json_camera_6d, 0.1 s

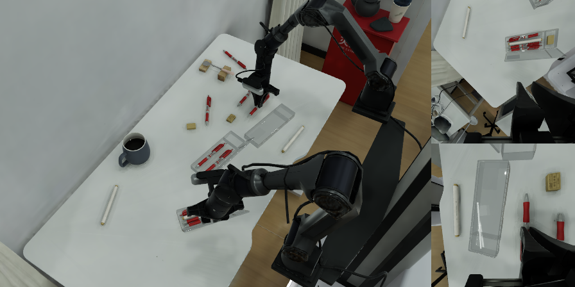R 163 -151 1575, -5 82 56, -79 -38 48, 10. L -17 195 1105, -23 48 85, 95 -7 30, 23. Camera 1232, 0 -58 -82
{"right": {"position": [0.163, -0.151, 1.575], "rotation": [-0.605, 0.423, -0.674, -0.794, -0.378, 0.476], "gripper": 0.010}, "left": {"position": [-0.017, 0.195, 1.105], "rotation": [-0.203, -0.877, 0.436, 0.951, -0.070, 0.302], "gripper": 0.023}}

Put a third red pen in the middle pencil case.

{"right": {"position": [0.137, -0.138, 1.541], "rotation": [-0.623, 0.409, -0.667, -0.781, -0.373, 0.501], "gripper": 0.000}, "left": {"position": [-0.017, 0.195, 1.105], "rotation": [-0.203, -0.877, 0.435, 0.951, -0.070, 0.302], "gripper": 0.024}}
